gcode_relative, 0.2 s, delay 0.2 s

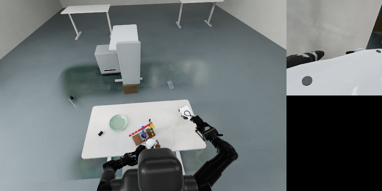R 545 -320 255, 33 31 -89, 85 32 42, 37, tips -27 114 187, -32 174 207, -38 125 157, -59 130 148, -79 136 140. L 333 -94 32, -21 -67 -71, 95 -31 0, 55, tips 9 104 197, 10 191 202, 23 127 151, 45 133 146, 66 138 140. Camera -45 34 1238, 65 -2 -76, -5 -100 -2

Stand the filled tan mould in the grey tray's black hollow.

T1 G91 G1 X0.0 Y0.0 Z0.0 A0.0 B0.0 C0.0 S42.7
T2 G91 G1 X-0.9 Y-0.2 Z10.8 A0.0 B0.0 C0.0 S8.7
